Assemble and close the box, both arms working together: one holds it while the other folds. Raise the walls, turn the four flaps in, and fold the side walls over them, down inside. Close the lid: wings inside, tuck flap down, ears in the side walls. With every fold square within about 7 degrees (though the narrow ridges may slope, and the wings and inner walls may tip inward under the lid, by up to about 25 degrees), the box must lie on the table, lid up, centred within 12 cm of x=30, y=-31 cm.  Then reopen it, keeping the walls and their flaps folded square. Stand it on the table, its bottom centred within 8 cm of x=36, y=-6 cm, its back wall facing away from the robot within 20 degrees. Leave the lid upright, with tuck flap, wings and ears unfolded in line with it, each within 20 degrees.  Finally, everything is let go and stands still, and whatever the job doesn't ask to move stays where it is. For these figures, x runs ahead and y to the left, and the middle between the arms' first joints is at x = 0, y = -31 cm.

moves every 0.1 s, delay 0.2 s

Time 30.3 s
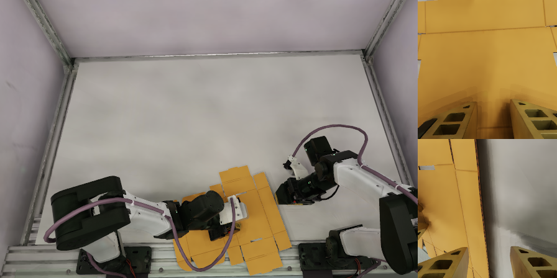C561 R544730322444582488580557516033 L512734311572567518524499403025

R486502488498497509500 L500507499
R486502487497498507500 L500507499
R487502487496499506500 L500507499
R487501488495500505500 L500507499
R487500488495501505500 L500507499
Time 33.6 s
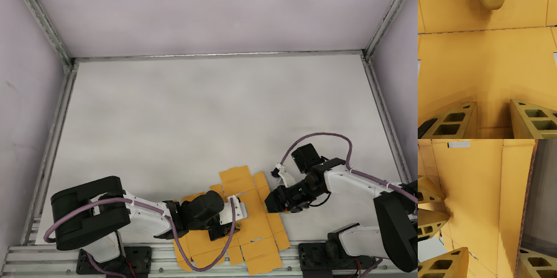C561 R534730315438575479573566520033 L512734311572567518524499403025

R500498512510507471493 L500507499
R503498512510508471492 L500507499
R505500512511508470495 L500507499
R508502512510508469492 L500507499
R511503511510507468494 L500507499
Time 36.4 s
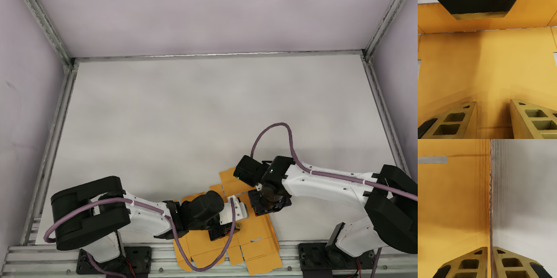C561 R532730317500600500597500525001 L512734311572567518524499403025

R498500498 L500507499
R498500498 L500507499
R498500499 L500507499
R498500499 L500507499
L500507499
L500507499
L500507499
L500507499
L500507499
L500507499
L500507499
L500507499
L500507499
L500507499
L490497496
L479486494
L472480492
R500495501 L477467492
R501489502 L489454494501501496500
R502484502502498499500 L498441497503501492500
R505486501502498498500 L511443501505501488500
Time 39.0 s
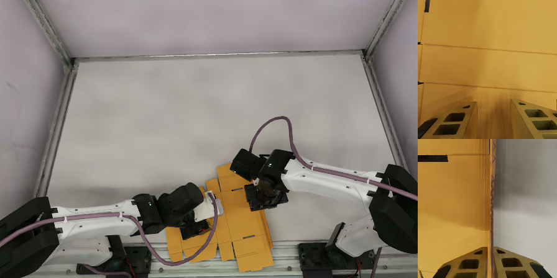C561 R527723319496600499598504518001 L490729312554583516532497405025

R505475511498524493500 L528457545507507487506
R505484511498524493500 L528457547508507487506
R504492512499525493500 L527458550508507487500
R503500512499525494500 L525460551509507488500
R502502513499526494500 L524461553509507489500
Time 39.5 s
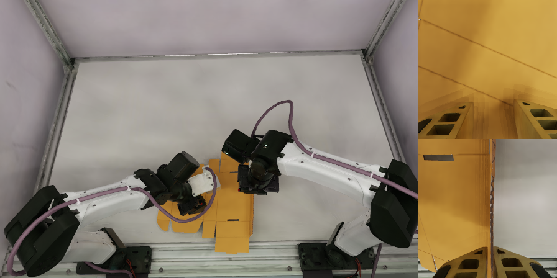C561 R521712325494600500599506490001 L486728326548587513537494407031

R500500516500526495500 L523461554510507489505
R499499517500526496500 L522462555510506490505
R499499517500526496500 L521464556510506490505
R499500516500527495500 L520465557510506491500
R499501516500527495500 L519466558511505492500
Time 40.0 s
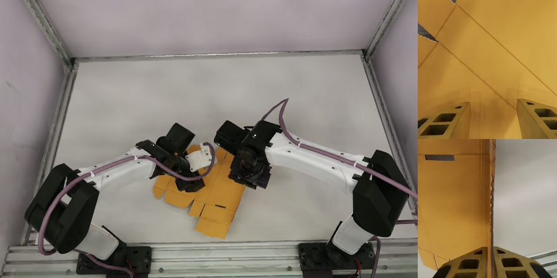C561 R517712329495600499593504463002 L484725340544589510538492408036

R499501515500526495500 L518467558511505492500
R500512516500527495500 L517468559511505493500
R500524517499528495500 L516469560511504493500
R499534519500529495500 L515470560511504494507
R494537523502529497500 L514471560511504494507
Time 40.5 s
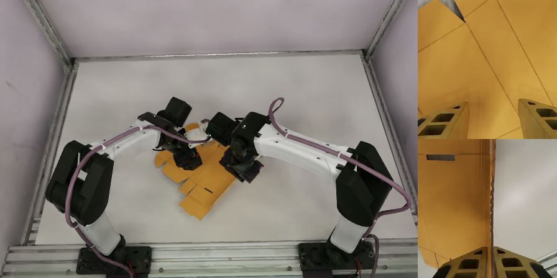C561 R512713335496600499574502433002 L480723357539592508539491409039

R490537524503529498500 L513471561511503495506
R490538525504529498500 L511473562511503496500
R494528520504522498500 L509474561511503497500
R498516516504513499500 L508475561511502498500
R501505513505507500500 L506476561510502499505
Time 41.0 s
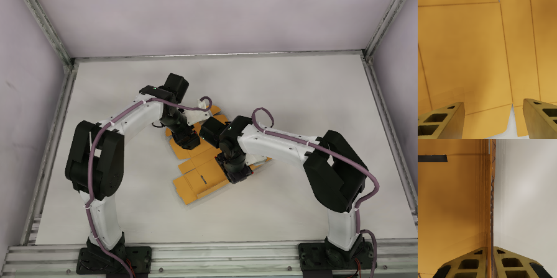C561 R509728340499600496547497412002 L478721374536593505541489409047

R503502511505503499500 L505477561510502500505
R504502510504502499500 L503478561510502501505
R504502510504501499500 L502480558510501501500
R504502509504500499500 L505493544508502499500
R504502509504500499500 L507503530507502497500
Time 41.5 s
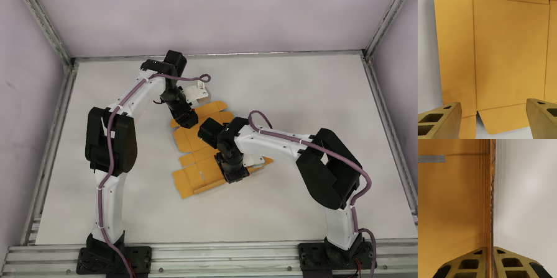C561 R507730342499600497540498408002 L475719391531595504542490410053

R504502509504500499500 L510510520506503496500
R504502508504500499500 L514502522509503494500
R505502506503499498500 L515501524510503493500
R505502500501499497500 L516501525510502493500
R505502496499498497500 L516502525510502492500
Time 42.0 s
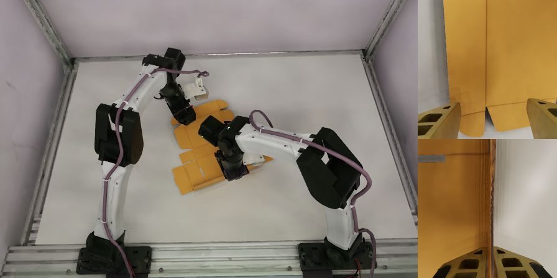C561 R507730344497600500538501408002 L472724395528596498543486411054

R505502495499499497500 L518502525510502492500
R505502495499499497500 L519500526511502491500
R505502495499499497500 L520499527512502491500
R505502495499499497500 L520499527512502490500
R505502496499499497500 L520499528512502490500
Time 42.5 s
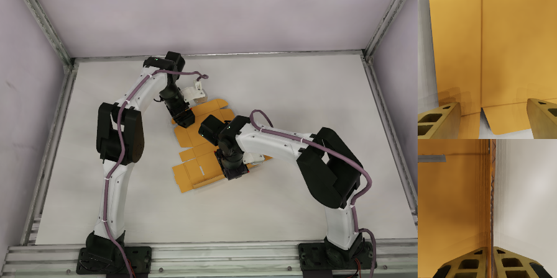C561 R507730345497600501538502408002 L471729394527596495543483411054

R506502496 L521497529513503490500
R506502496 L521494529513503490500
R506502496 L522491529514503490500
R506502496 L522489529514502490500
R506502496 L522488529514502490500
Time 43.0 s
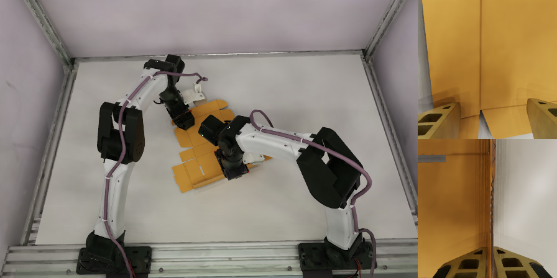C561 R507730345497600501538502408002 L471732394527596493543481412054

R506501497 L522488529514502490500
R505501497 L520489528514502491500
R505501497 L517490526513502493500
R505501497 L513491522511501495500
R505501496 L509492518509501497500
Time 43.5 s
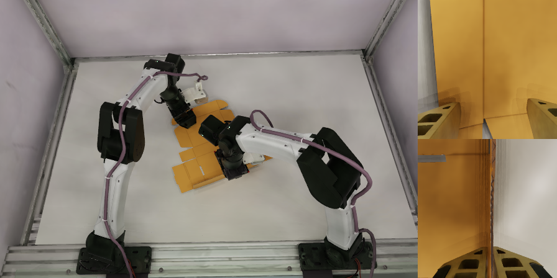C561 R507730345497600502538503408002 L473731396532595496542482411054

R505501497 L505495513506500498500
R505501497 L502498507503500499500
R505501497 L501500503
R505501497
R505501497
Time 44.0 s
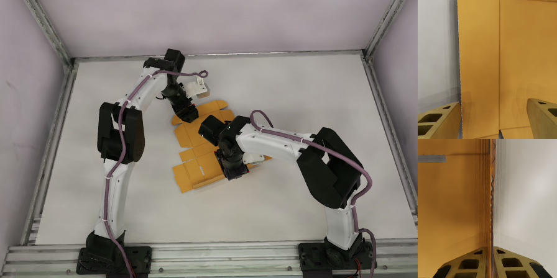C561 R507730345497600502538503408002 L475729401535593504541488410054

R505501497 L499502498
R505501496 L499501498
R505501496 L499501498
R505501497 L499501498
R505501497
R505501497
R505501496498500498530
R505501497498500498530
R498499499499501501519
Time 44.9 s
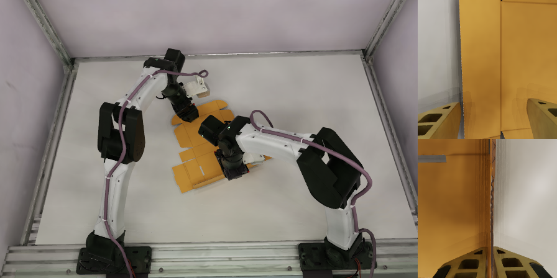C561 R508730345499600502539502408006 L475729402536593504541488410054

R483495507501501508500
R479495509502502510500
R480495509502502510500
R479485510502502509500
R480475510502502508500
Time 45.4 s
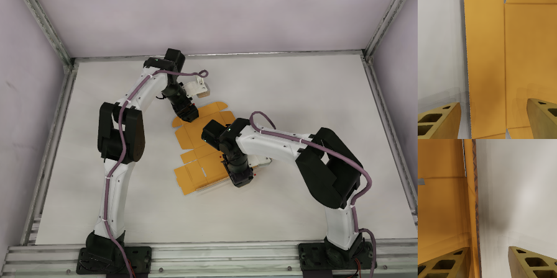C561 R513731342507600499540496408030 L475729402536593504541488410054

R484468508502502506500
R493467501499502502500
R502472497497492499494
R507475497497482499494
R509484498497465498500
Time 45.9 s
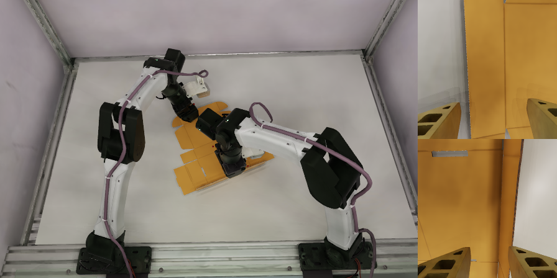C561 R506722347499600503540503408029 L475729402536593504541488410054

R509489499498451498500
R509491503498441499500
R509492505499436500500
R508493506499434500500
R507494506499433500500
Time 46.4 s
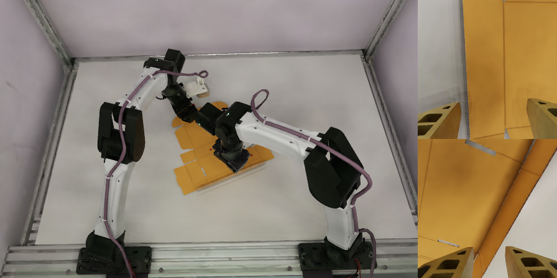C561 R508718347501600501577500437025 L475729401536593504541488410054

R506494507499432501500
R505495508499432501500
R506497510503429505495
R506500512506426509495
R505502515508423514500
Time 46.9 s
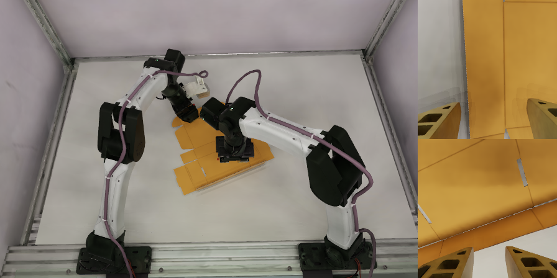C561 R510718350501600501599499511024 L475729401536593504541488410054

R501497518511422519500
R494490523514420525500
R491487523515420527500
R491488522515419527500
R492490519515419527500
